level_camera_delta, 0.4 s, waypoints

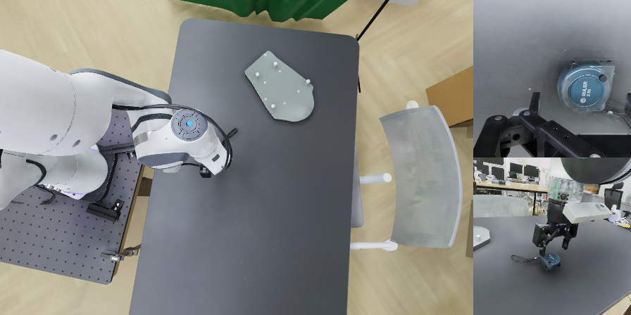R -90 821 140, 1 100 -1, 3 1 100, 88. Camera 875, 0 99 16, 100 0 0

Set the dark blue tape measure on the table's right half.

R498543506501500502460
